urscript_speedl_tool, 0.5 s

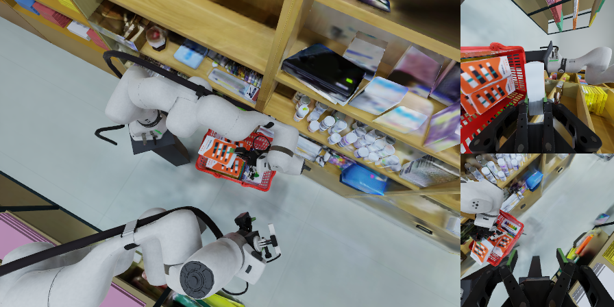R 92 743 -103, 46 88 13, 28 -1 -96, 90. L 18 1011 240, -82 48 30, -44 -87 20, 32. Camera 782, 0 97 22, 100 0 0

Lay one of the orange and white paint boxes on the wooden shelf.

speedl(in_tool([0.000, 0.000, 0.000, 0.00, 0.00, 0.00]), a=5) # right
rq_move(0) # right
speedl(in_tool([-0.032, 0.131, -0.059, -0.24, -0.68, 0.14]), a=5) # left
rq_move(254) # left
